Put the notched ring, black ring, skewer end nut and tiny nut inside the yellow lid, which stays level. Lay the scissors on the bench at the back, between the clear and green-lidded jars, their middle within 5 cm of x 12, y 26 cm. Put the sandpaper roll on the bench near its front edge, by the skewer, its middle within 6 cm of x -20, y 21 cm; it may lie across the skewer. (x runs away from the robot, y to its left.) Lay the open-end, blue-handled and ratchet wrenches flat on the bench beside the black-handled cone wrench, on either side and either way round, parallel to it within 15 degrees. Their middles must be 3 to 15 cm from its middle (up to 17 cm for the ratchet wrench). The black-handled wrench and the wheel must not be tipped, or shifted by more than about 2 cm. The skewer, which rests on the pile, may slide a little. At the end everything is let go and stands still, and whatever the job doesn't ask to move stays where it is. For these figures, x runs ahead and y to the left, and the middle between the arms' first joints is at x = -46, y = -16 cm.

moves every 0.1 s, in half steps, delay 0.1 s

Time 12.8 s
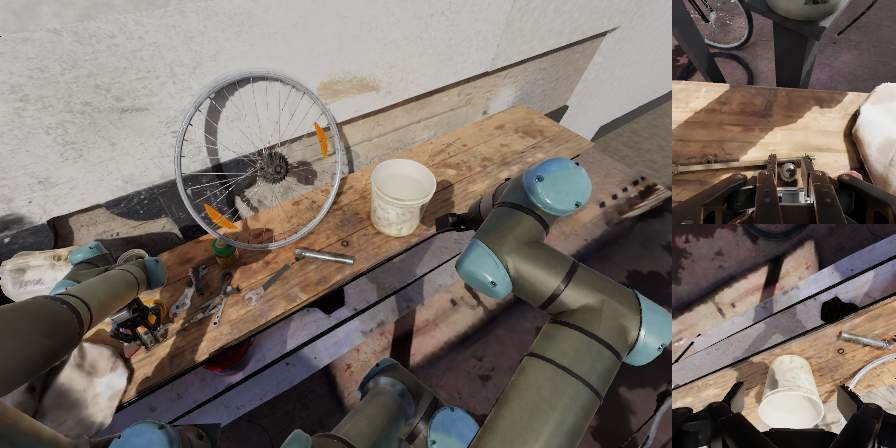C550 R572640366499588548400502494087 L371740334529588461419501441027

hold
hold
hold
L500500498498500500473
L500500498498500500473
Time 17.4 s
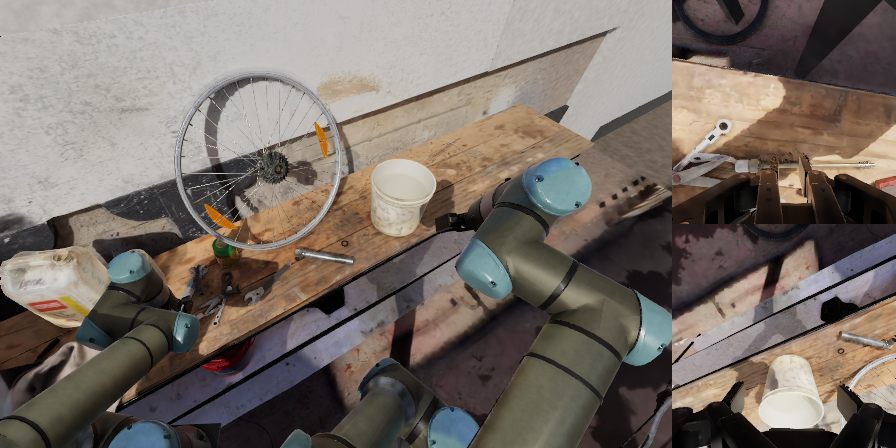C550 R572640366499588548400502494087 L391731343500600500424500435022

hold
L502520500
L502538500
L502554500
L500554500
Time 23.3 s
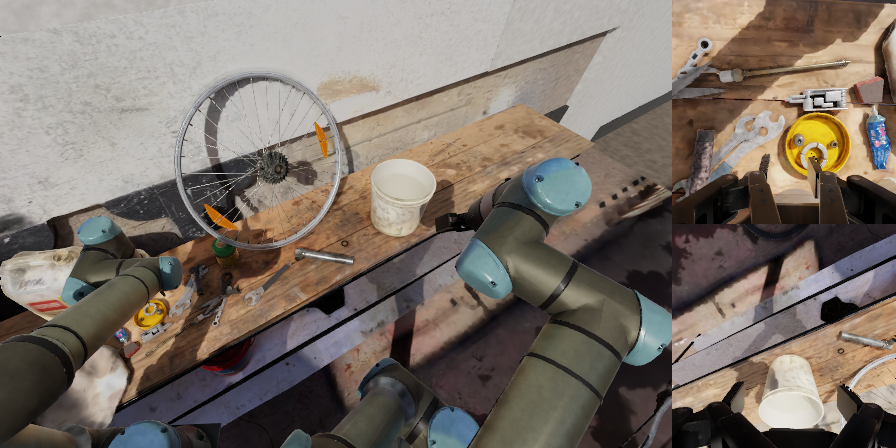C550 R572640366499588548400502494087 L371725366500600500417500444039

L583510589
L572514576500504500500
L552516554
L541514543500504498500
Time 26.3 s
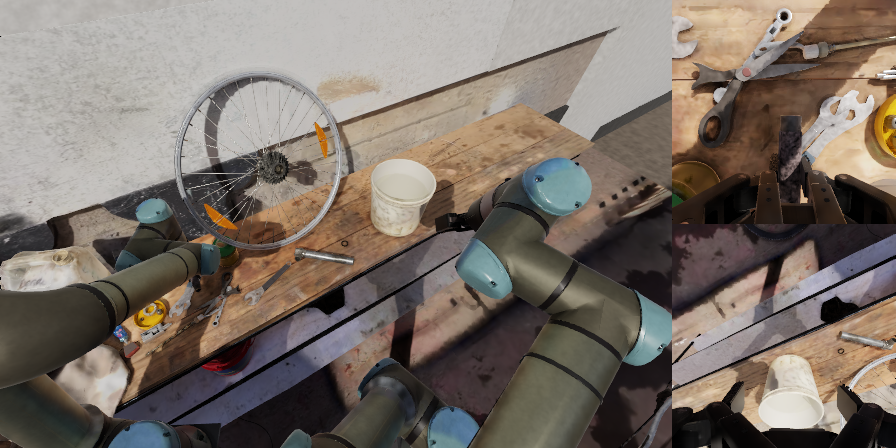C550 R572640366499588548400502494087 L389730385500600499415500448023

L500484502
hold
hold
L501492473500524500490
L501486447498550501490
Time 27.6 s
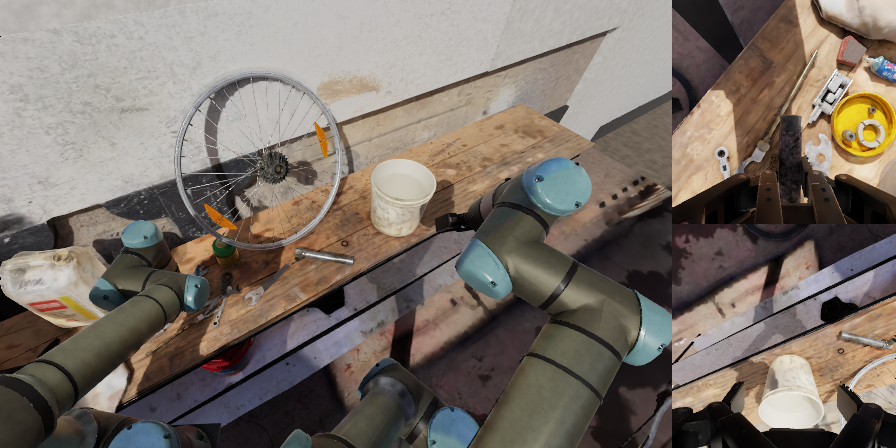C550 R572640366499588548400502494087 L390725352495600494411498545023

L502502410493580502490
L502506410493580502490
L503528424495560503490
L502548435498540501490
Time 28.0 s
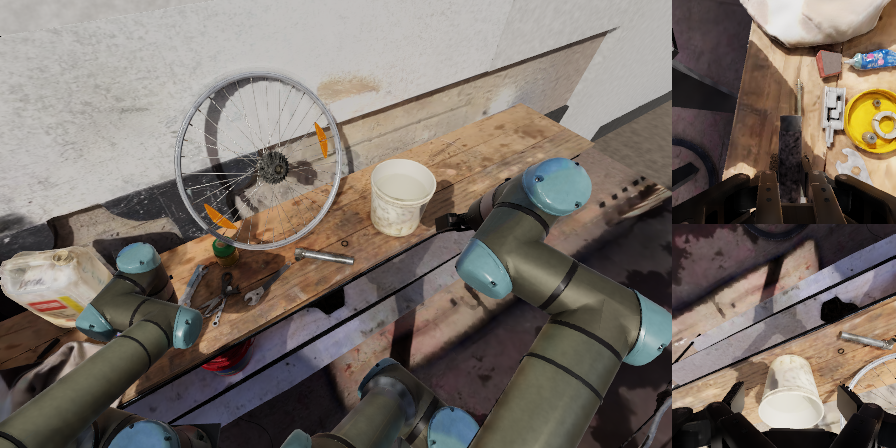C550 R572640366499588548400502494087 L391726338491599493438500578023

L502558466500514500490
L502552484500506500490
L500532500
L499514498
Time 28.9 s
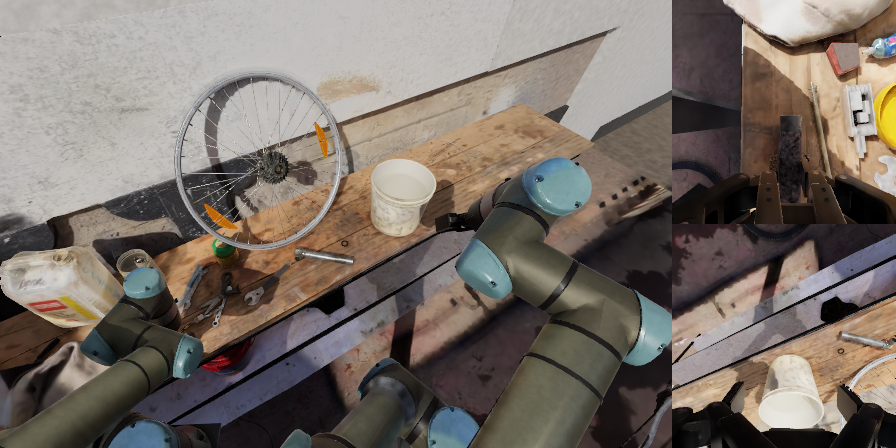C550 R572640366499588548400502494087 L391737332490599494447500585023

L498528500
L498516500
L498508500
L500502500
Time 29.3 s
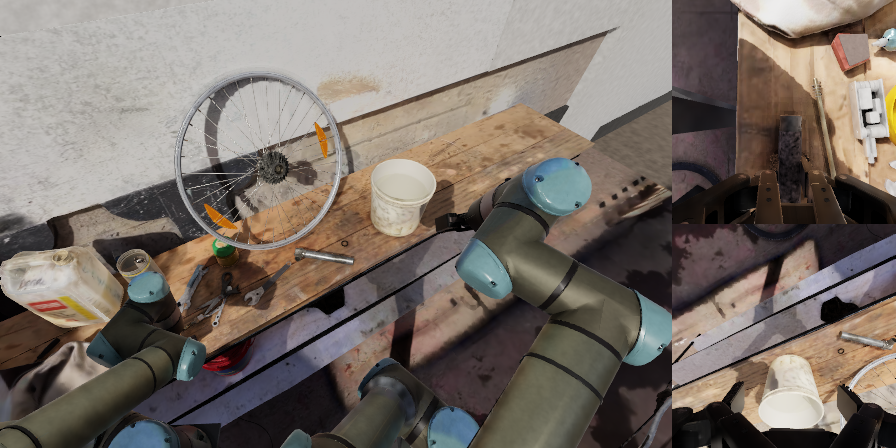C550 R572640366499588548400502494087 L391741332490599494447500585023

hold
hold
L500500500500500500514
L500500500500500500507
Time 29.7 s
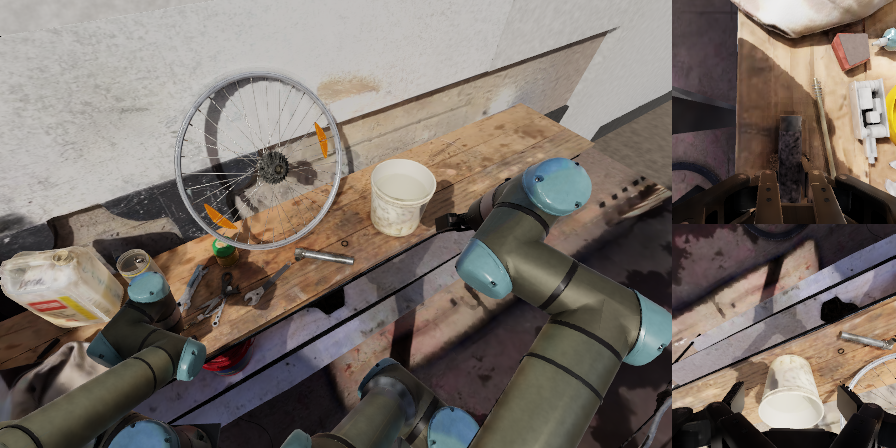C550 R572640366499588548400502494087 L391741332490599494447500585023

L500470500500500500507
L500442500
L498412534504480501500
L494408566508458502500
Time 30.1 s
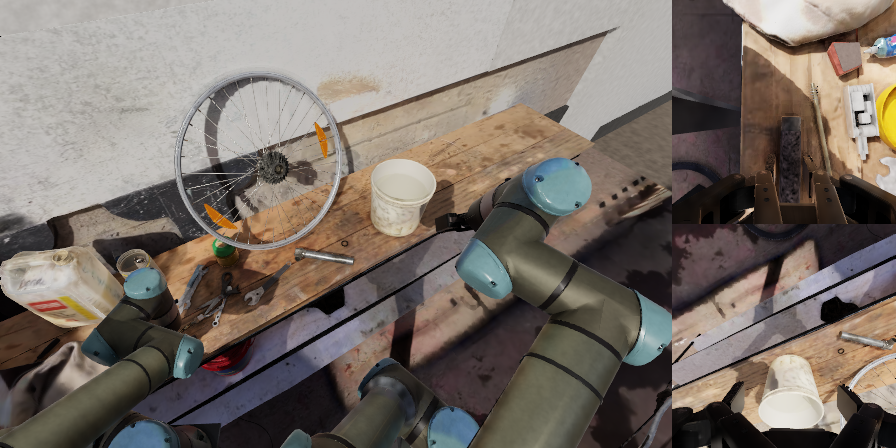C550 R572640366499588548400502494087 L391733333490599493446500584030

L488438614514438501500
L485472632514434501500
L484500646514432503500
L484498646514432503500
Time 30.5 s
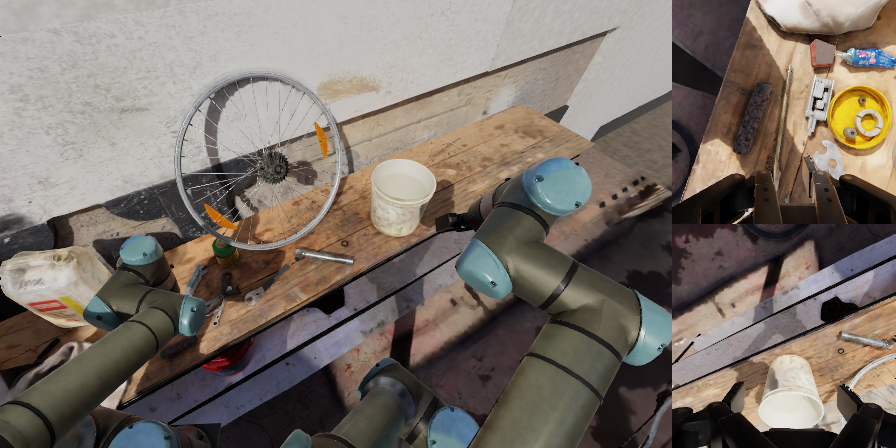C550 R572640366499588548400502494087 L389725352490599497420494560030

L486508630514440503500
L486514612512448501500
L491530570508462502500
L494538540506470501500
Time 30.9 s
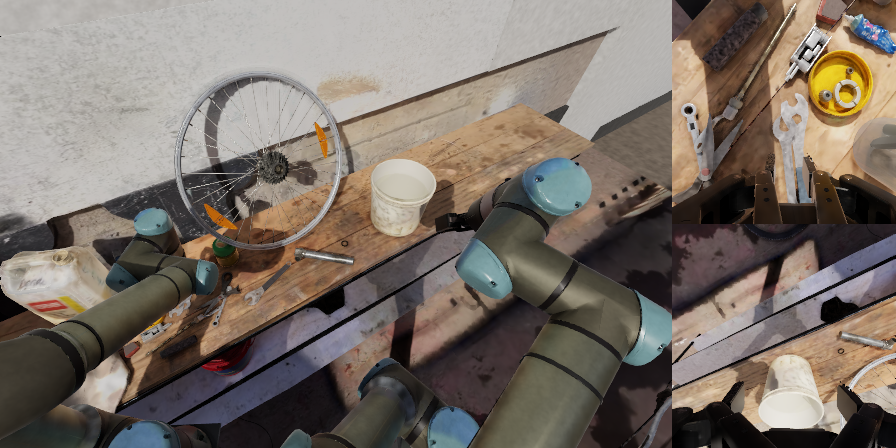C550 R572640366499588548400502494087 L387727374489599501404489527030

L499528512502484500500
L501512504502494500500
hold
hold
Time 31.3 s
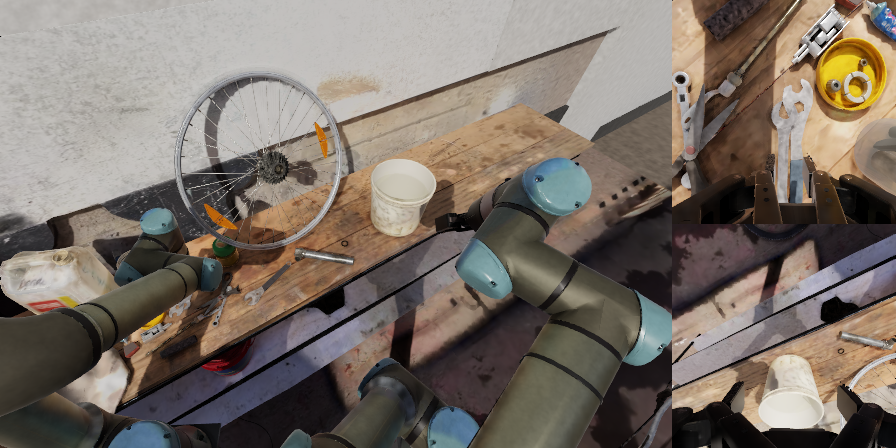C550 R572640366499588548400502494087 L386731378488599502402488517030

hold
hold
L500520500
L500540500
L500554498
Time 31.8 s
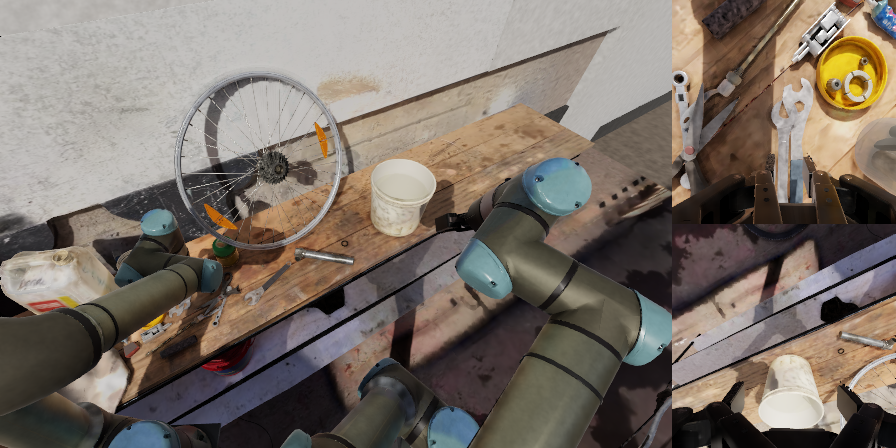C550 R572640366499588548400502494087 L386734378488599502402488517030

L500550498
L500538498
L500528500
L500514500
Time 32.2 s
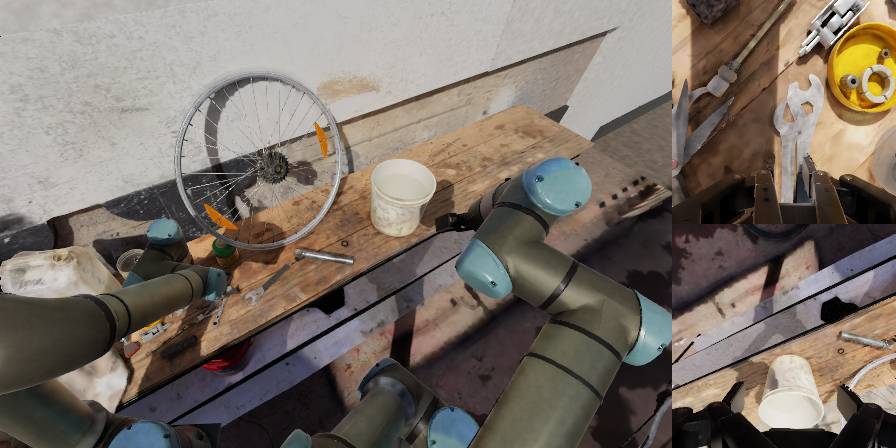C550 R572640366499588548400502494087 L386740377488599502402488517030

L500508500
hold
hold
L500502500498500500470
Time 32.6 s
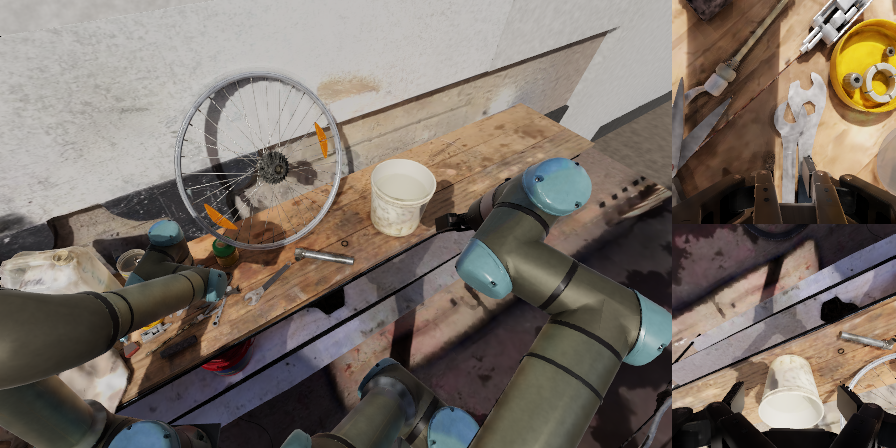C550 R572640366499588548400502494087 L386741378488599502402488518030

L500502500498500500470
L500500500498500500472
L498500500500500500487
L498490500500500500487
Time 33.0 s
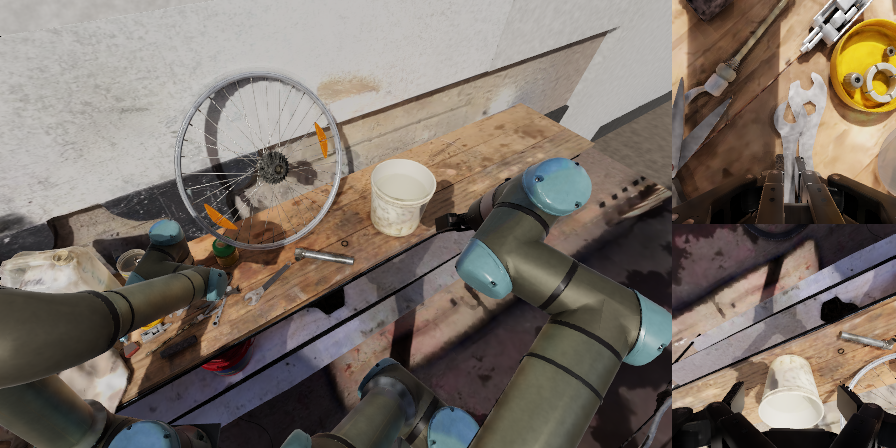C550 R572640366499588548400502494087 L386742378488599502402488518013

L498480500500500500487
L500464500
L500454502
L500448502
L500450502
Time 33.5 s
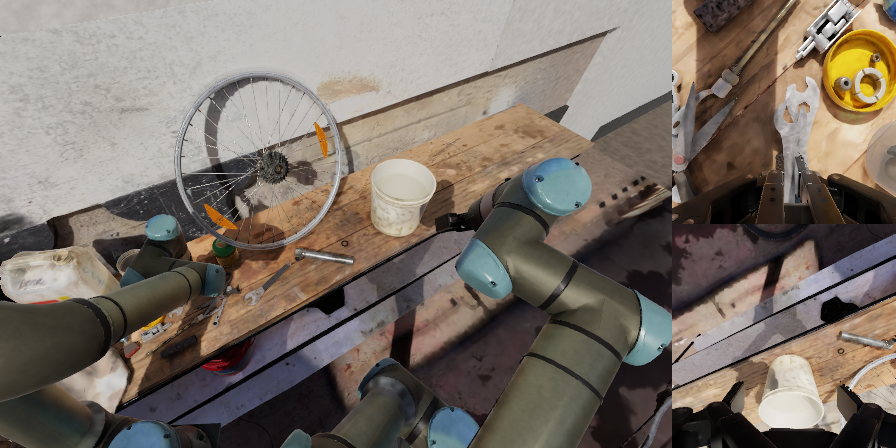C550 R572640366499588548400502494087 L386736377488599501402488518013

L500468502
L500486502
hold
hold
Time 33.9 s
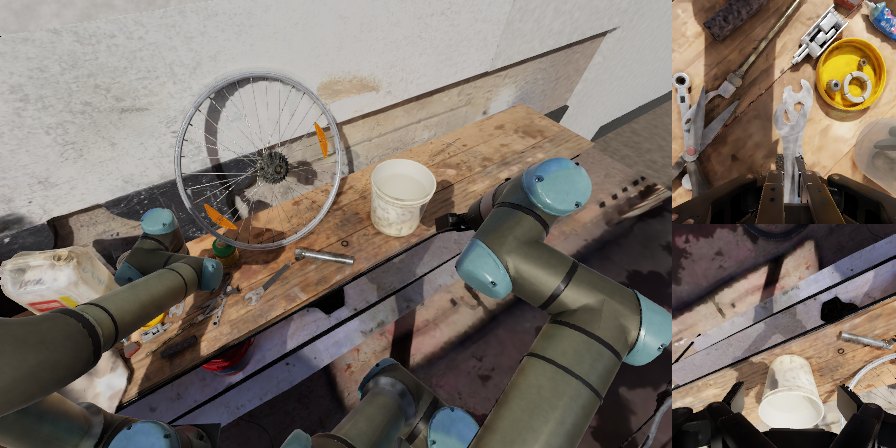C550 R572640366499588548400502494087 L386731377488599502402488518013

L525494490500504498490
L552490480500508498490
L596484462499516496490
L617482455497518495490
L635480447497522495490
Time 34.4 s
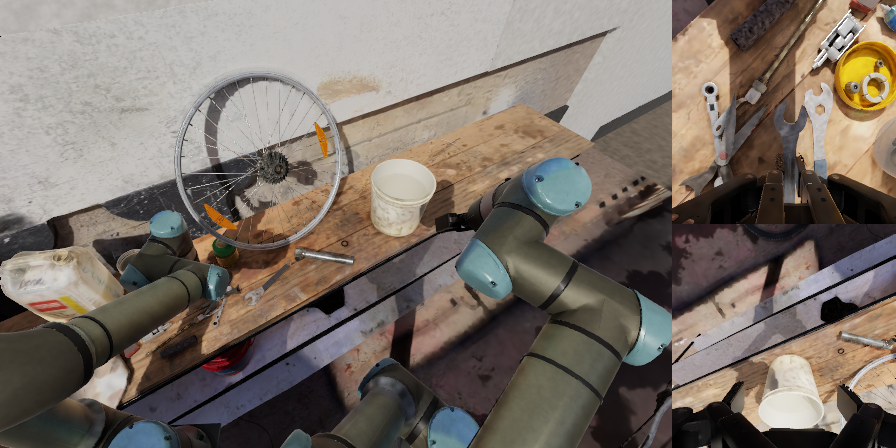C550 R572640366499588548400502494087 L400728372490599502404490526013

L635480447497522495490
L640480453497524495490
L640480459497522495490
L644484487497522495490
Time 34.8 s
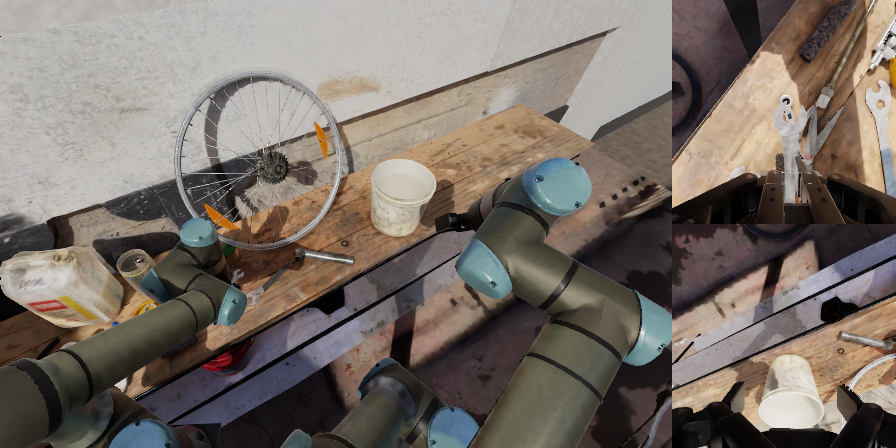C550 R572640366499588548400502494087 L422725365493600502408493538013

L644488511499522496490
L642494544497524495490
L637498555497522495490
L632500566497522495490
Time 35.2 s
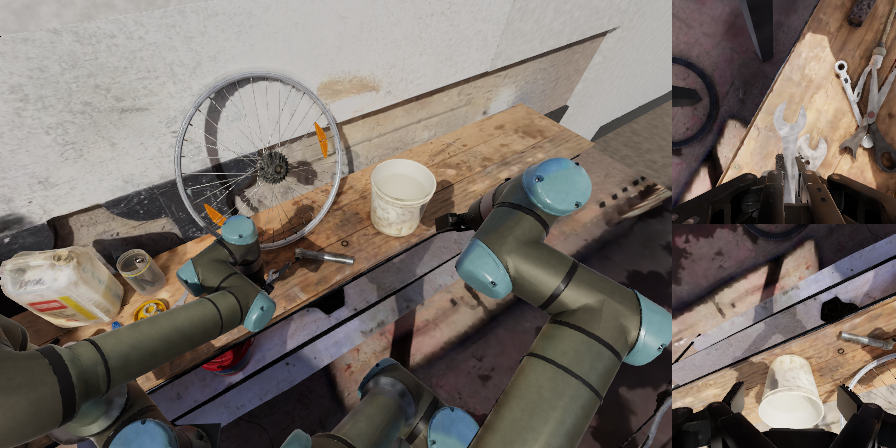C550 R572640366499588548400502494087 L447723368496600501414496551013

L630502564497522495490
L618520557497522495490
L603538549497520495490
L566562531499514498490
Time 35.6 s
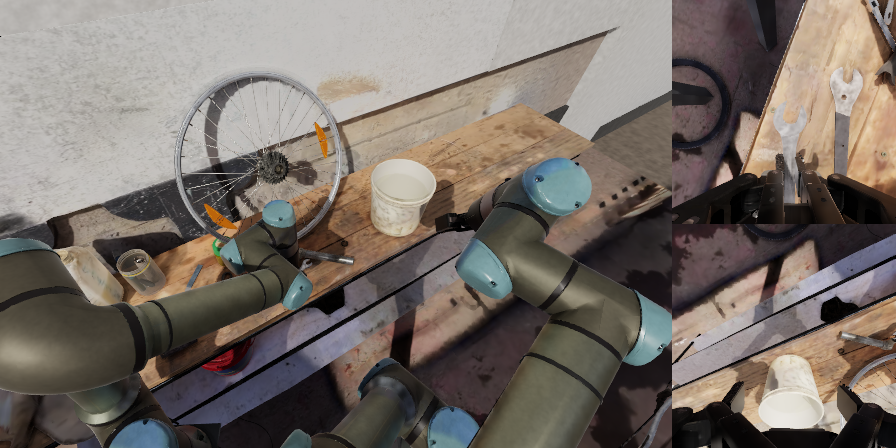C550 R572640366499588548400502494087 L472726380499600500422500563013

L540572520500508498490
L513568505
L506558501
L500532498
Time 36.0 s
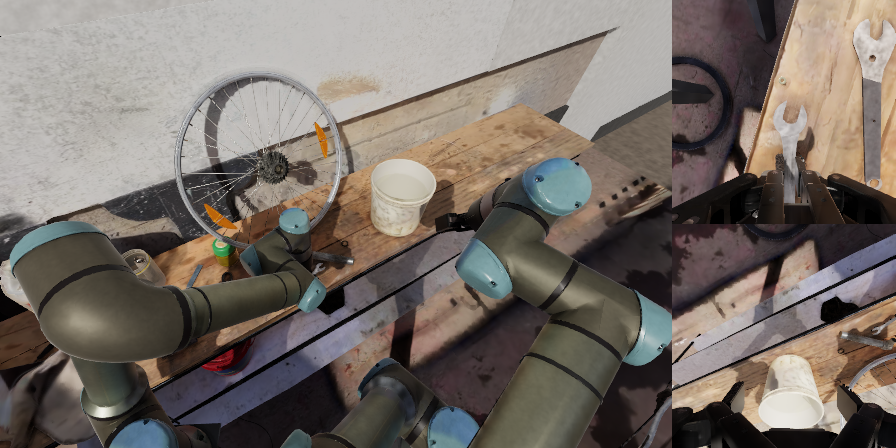C550 R572640366499588548400502494087 L477737382500600500425500566013

L500516498
hold
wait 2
L500510500
L500520500
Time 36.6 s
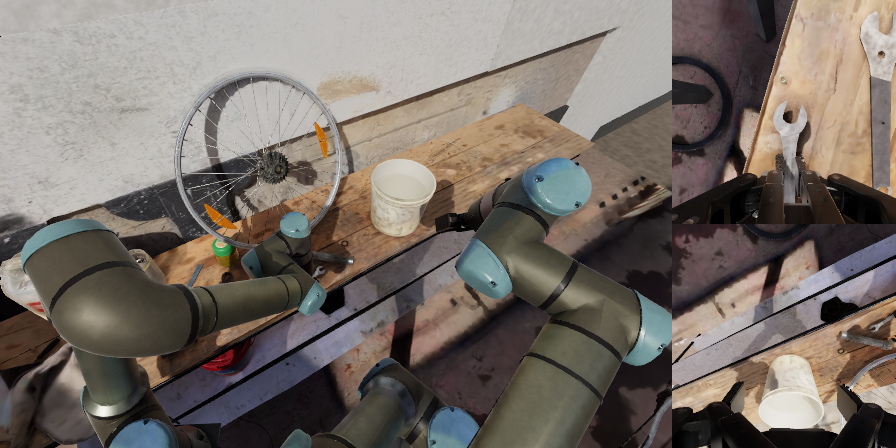C550 R572640366499588548400502494087 L477740382500600500425500566013

L500518500
L500508500
hold
hold
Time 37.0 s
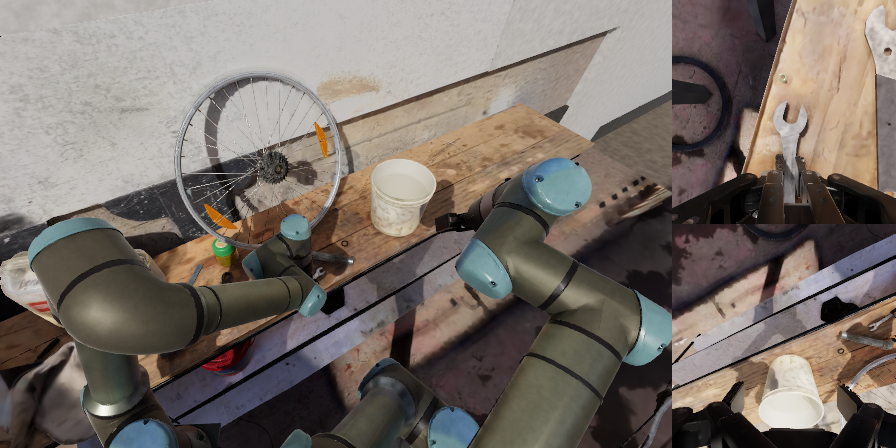C550 R572640366499588548400502494087 L477742382500600500425500566013

L500500500500500500514
L500500500500500500510
L500470500500500500510
L500440500
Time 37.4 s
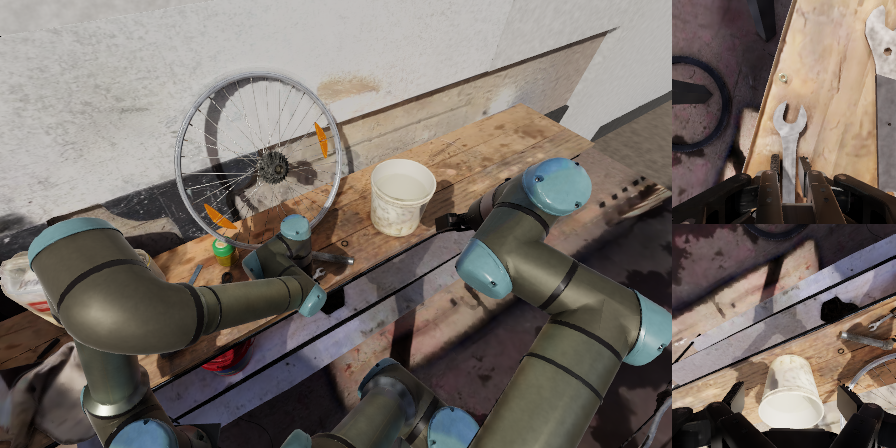C550 R572640366499588548400502494087 L477742382500600500425500566023

L519406523500490500500
L535398548500480500500
L565428586500470500500
L578466606500468500500
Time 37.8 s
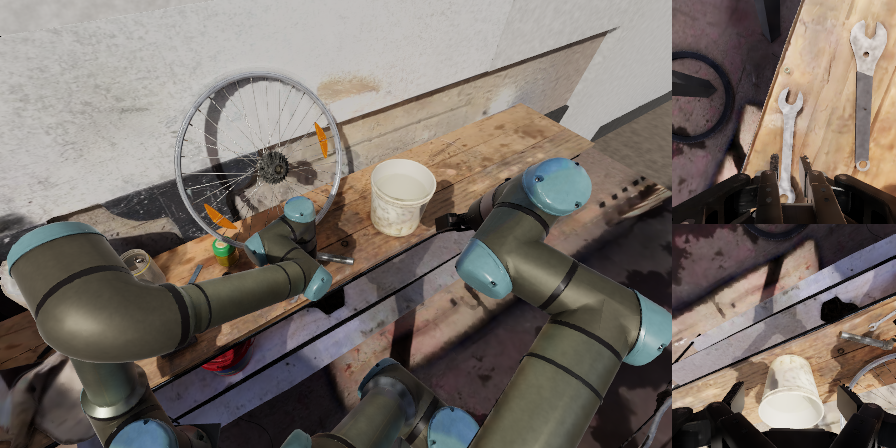C550 R572640366499588548400502494087 L481727387500600500420500560023

L591498620500466500500
L589498621500466500500
L589502620500466500500
L588502619500468500500
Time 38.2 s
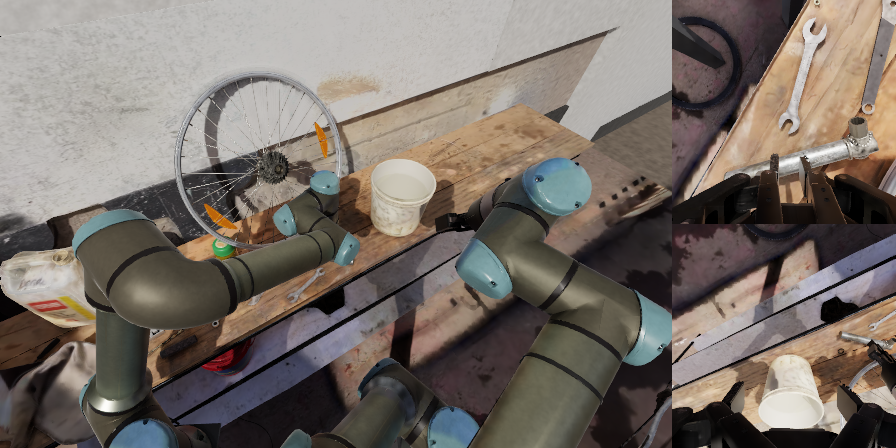C550 R572640366499588548400502494087 L499724411500600500408500540023

L577510604500472500500
L566516591500474500500
L540532555500480500500
L521540532500484500500
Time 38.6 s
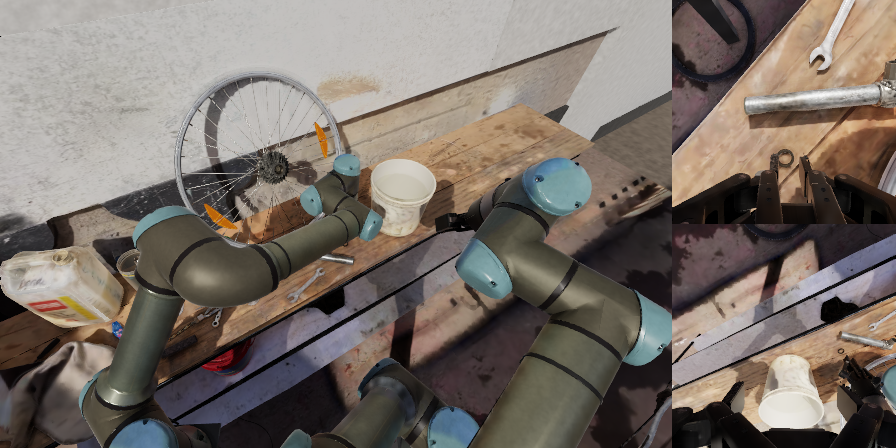C550 R572640366499588548400502494087 L511726426500600500403500526023

L502530509500494500500
L499514504
hold
hold
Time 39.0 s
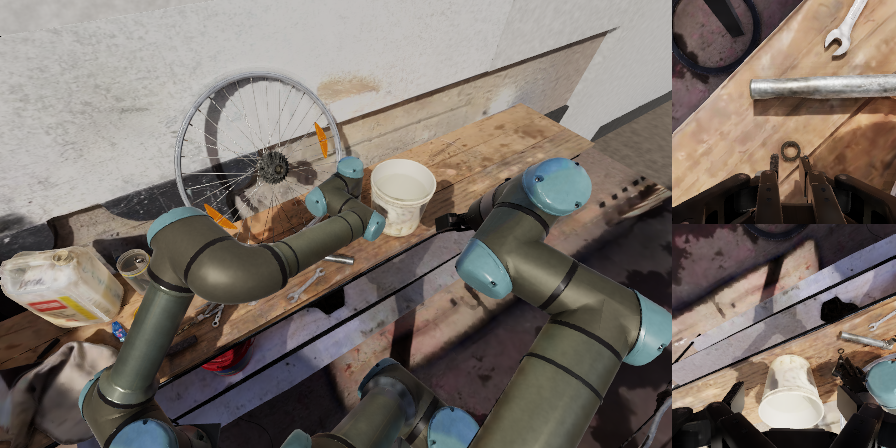C550 R572640366499588548400502494087 L513731429500600500402500521023

L500496502
L500496502
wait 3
L498518501500500500516
L494540500500500500516
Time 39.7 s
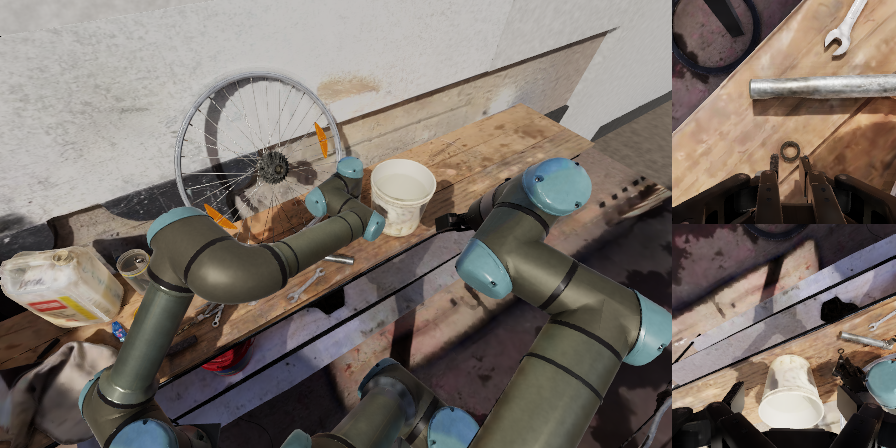C550 R572640366499588548400502494087 L513731429500600500402500521023

L494556500500500500515
L496556499
L500544500
L499536498
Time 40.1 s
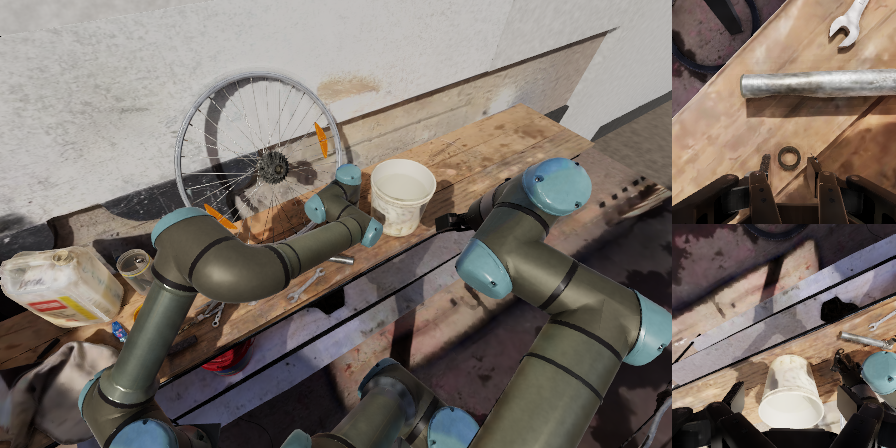C550 R572640366499588548400502494087 L512740429500600500402500521039

L499520498
L499512498
L500506500
L500506500
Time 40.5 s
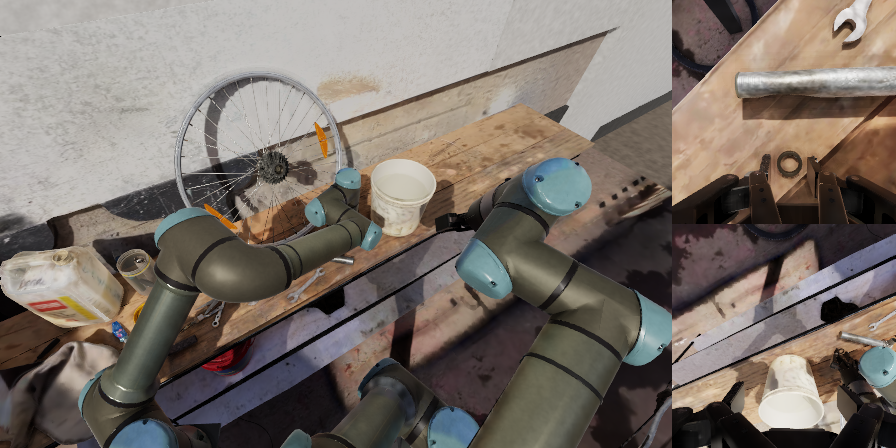C550 R572640366499588548400502494087 L512742429500600500402500521039

L500506500
L499504498
L499504498
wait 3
L500502500500500500461
L500500500500500500461
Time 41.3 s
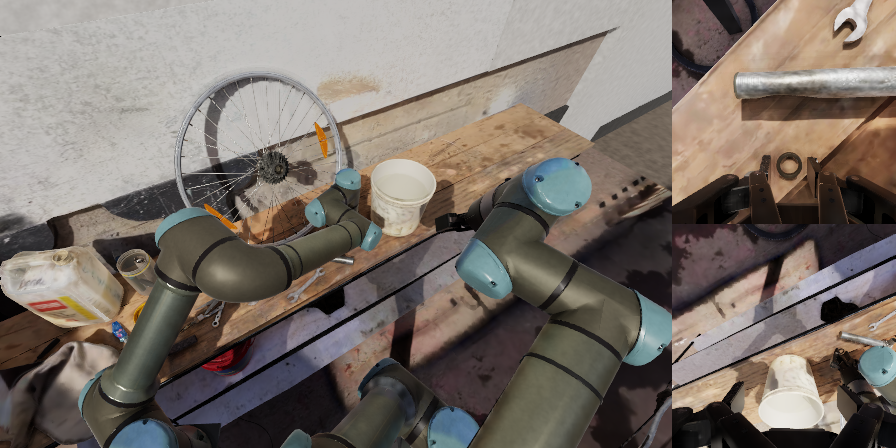C550 R572640366499588548400502494087 L512742429500600500402500521038

L500500500500500500463
L500502500500500500476
L500492500500500500476
L500482500500500500476
L500464500
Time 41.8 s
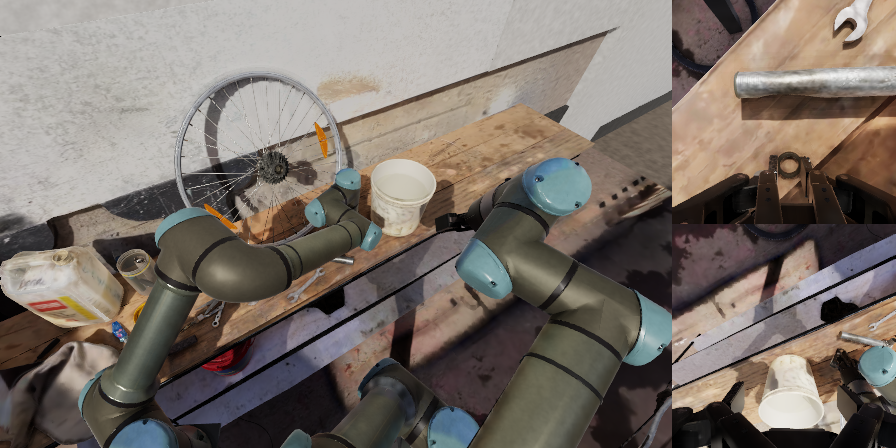C550 R572640366499588548400502494087 L512742429500600500402500521024

L502450500
L502446500
L502448500
L502466500
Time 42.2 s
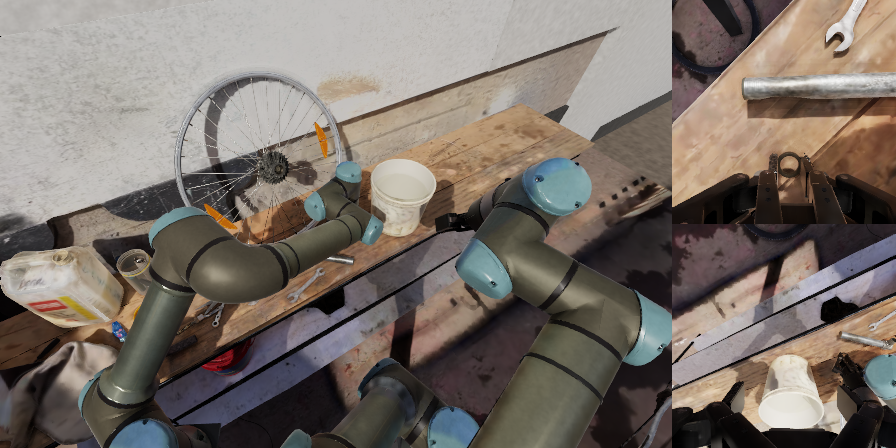C550 R572640366499588548400502494087 L512733429500600500402500521024

L502482500
L500496500
hold
hold
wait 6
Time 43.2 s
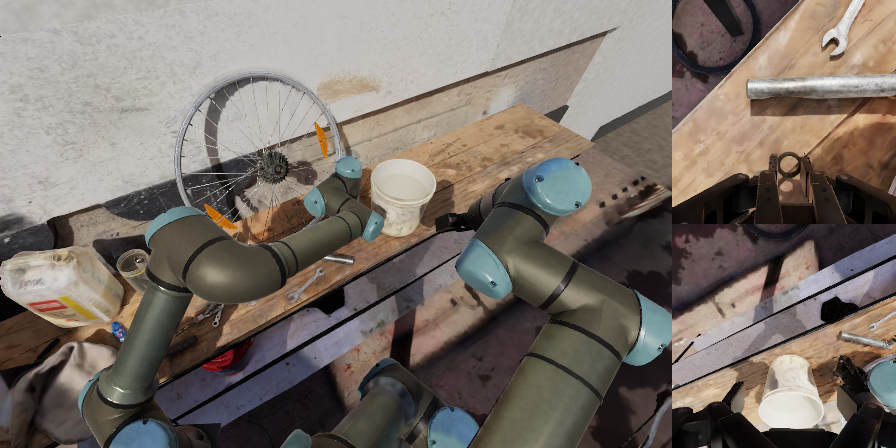C550 R572640366499588548400502494087 L512731429500600500402500521024

L474494487
L449490473
L410480455
L392476444
L374474435
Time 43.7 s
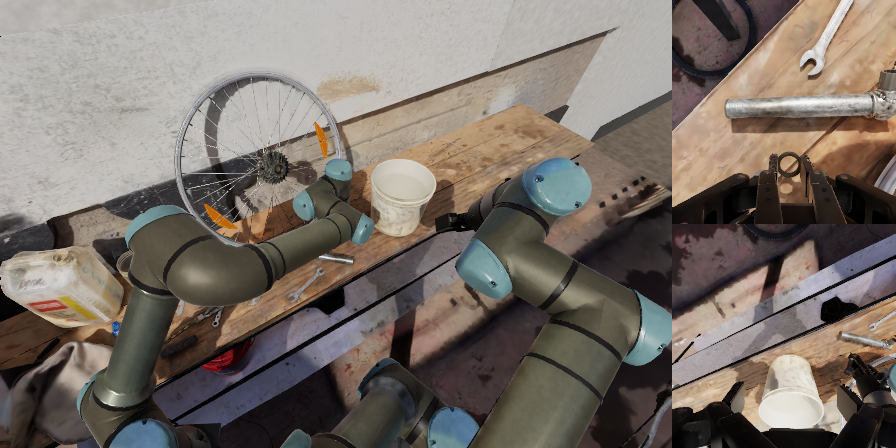C550 R572640366499588548400502494087 L501729423500600500402500521024

L372474435
L372474435
L372474435
L372480435
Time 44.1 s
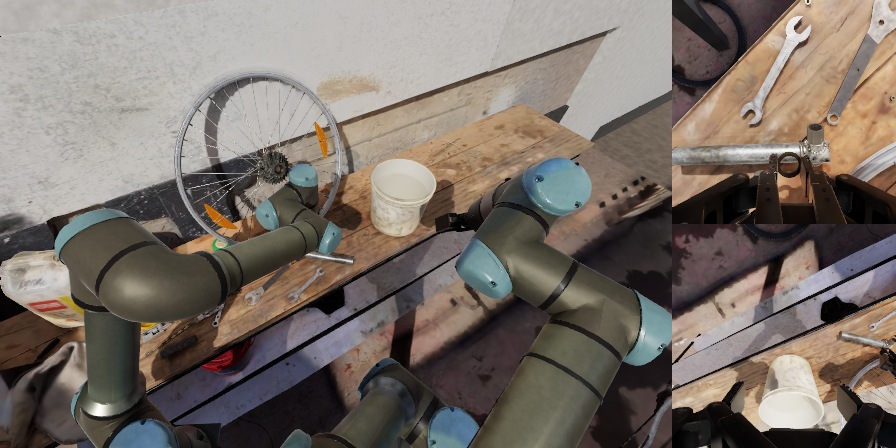C550 R572640366499588548400502494087 L478724411500600500402500521024

L370486434
L370492434
L369496432
L368500434
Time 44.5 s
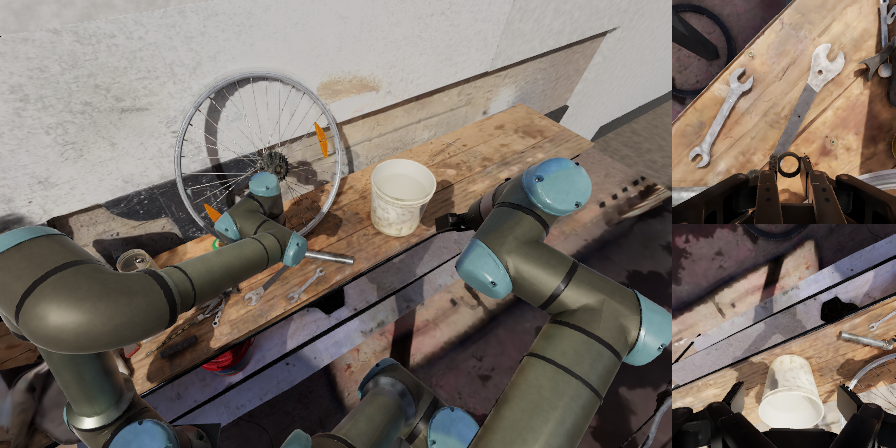C550 R572640366499588548400502494087 L452722397500600500402500521024

L369500432
L370500434
L371500432
L370500434
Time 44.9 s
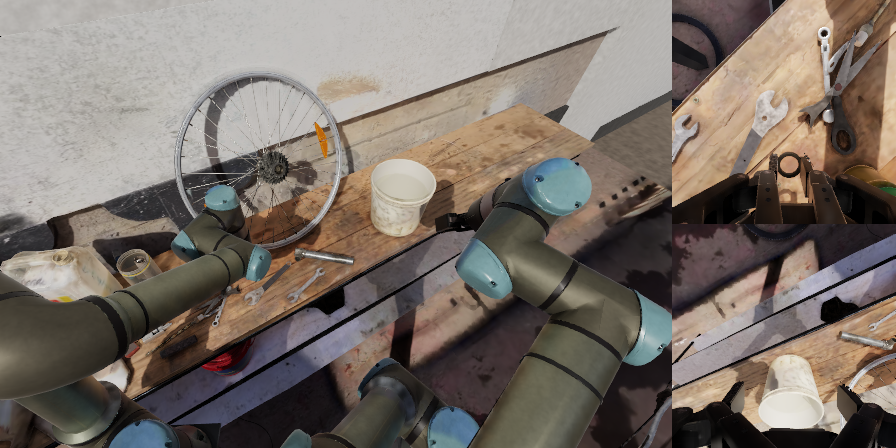C550 R572640366499588548400502494087 L428722385500600500402500521024

L371500432
L371500432
L371500432
L368500434
